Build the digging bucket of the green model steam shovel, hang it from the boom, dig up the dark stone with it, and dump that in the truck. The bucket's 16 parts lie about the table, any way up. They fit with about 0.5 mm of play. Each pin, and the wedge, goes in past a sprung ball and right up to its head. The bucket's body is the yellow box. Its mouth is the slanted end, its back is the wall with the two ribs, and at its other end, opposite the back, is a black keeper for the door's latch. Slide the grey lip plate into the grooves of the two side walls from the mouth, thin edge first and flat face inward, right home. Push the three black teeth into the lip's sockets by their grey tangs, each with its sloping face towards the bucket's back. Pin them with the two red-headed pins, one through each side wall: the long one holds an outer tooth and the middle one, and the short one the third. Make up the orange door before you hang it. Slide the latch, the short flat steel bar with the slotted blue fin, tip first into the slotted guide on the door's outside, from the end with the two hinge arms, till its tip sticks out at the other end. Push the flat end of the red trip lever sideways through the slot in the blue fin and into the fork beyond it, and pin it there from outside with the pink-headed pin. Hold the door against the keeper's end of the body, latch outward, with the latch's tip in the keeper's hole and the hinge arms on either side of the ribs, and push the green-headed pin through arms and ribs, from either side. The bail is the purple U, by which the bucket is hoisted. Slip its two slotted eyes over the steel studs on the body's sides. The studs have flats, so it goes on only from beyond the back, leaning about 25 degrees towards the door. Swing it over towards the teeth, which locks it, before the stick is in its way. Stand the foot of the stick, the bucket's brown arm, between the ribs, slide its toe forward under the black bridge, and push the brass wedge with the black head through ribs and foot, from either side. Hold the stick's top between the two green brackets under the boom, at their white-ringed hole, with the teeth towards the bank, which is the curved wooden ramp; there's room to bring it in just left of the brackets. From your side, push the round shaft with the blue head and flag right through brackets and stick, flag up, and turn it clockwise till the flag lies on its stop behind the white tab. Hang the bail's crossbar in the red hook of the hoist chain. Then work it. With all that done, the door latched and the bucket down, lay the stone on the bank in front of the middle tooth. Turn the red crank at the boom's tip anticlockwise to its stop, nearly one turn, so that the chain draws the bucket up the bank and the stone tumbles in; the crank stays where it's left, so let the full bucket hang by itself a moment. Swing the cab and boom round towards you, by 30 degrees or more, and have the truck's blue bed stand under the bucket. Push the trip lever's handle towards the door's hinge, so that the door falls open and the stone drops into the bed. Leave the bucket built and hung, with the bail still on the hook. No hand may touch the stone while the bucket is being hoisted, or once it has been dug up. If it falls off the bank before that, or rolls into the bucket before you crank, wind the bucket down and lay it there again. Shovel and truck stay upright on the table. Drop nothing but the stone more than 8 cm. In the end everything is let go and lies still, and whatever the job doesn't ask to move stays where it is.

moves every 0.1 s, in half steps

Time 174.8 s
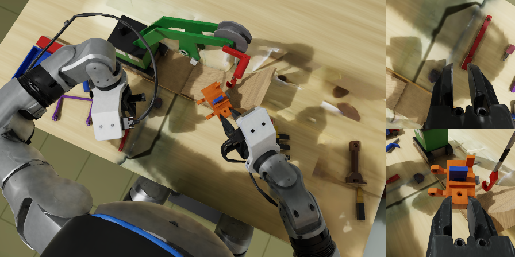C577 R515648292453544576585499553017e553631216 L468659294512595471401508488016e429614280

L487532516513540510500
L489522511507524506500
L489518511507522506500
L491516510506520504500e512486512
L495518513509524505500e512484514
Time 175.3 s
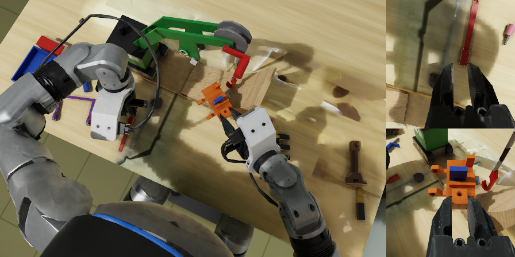C577 R515648292453545576585499553017e553631216 L467663296501597476401504511016e433615283

L490514506504514505500
L492516501502512504500
L496512506503514503500
L496514510506518504500
L496514512508518503500e512486512
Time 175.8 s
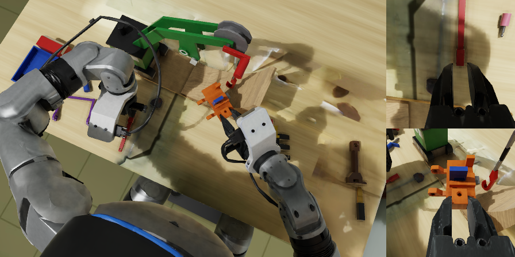C577 R515648292453545576585499553017e553631216 L466667297495598480403500525016e435614285

L496508510505510502500e506482508
L493506505
L495506498
hold
hold
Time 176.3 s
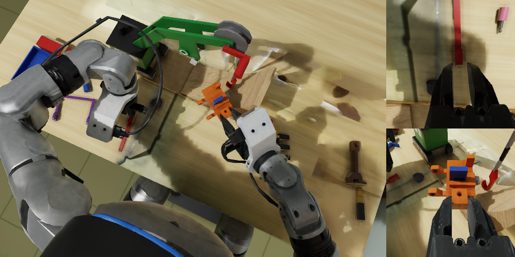C577 R515648292453545576585499553017e553631216 L466667297493598481405499530016e436612286

hold
hold
hold
hold
L502512499500498500512
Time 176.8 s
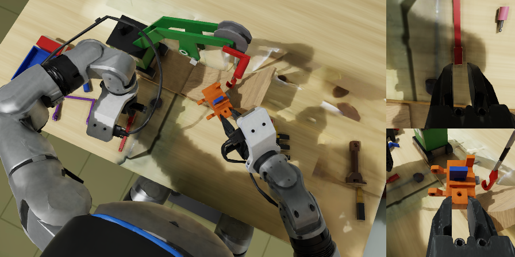C577 R515648292453545576585499553017e553631216 L466668298494598481404499529019e436612286

L502524499500498500512
L500524500500500500507
L499522503
L500520500
L499520498
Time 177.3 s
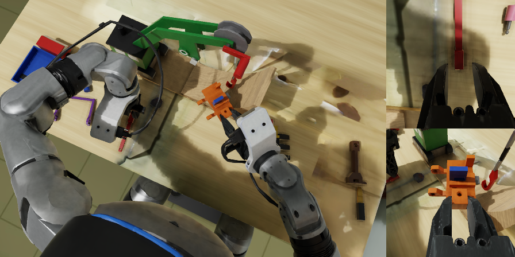C577 R515648292453545576585499553017e553631216 L466672298494598481404499527028e437614286

L499514498e506496504
L499514498e506496504
L497516497
L497520497
L498518496
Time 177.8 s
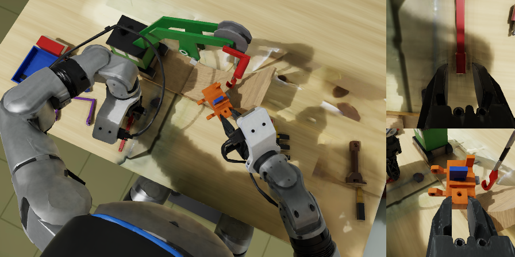C577 R515648292453545576585499553017e553631216 L466675298495598481404500528028e438615286

L497512497
L497506497
hold
hold
L499502498
L501502497
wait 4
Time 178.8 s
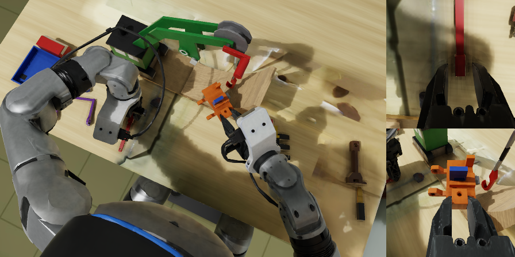C577 R515648292453545576585499553017e553631216 L466676298494598481404500528028e438615286

hold
L499502498499500503478
L499500498500500500478
L500500500500500500488
L500498500500498500495
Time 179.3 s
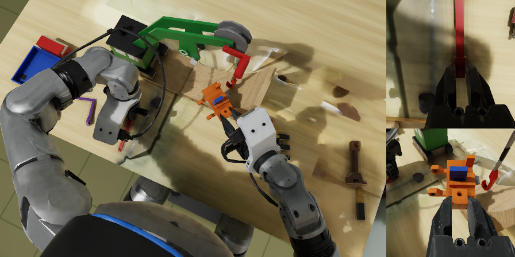C577 R515648292453545576585499553017e553631216 L465676297493598481404499528011e438615286

L500500500500500500495
L500500500500500500495
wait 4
R476516490500486500490 L498474496500494500490
R452530479498474501490 L498448494500490500490
R455528480497476499490 L501450493499490498490
R451534477497474499490 L502464484498482496490
